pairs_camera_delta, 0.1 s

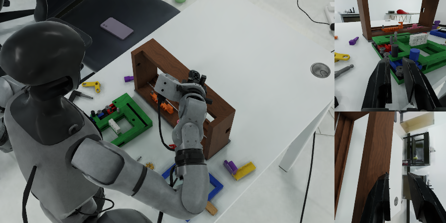R 63 -87 1061, 4 -52 85, 30 -81 -51, 24. L -252 12 1206, 97 -20 11, 23 81 -53, 16. Camera 1054, 0 -55 -84

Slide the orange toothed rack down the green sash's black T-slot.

R: position x=+0 y=+0 z=+0 grip=+1 | L: position x=-5 y=+2 z=+0 rotation rx=-0.1 ry=-0.3 rz=-0.3 grip=-1
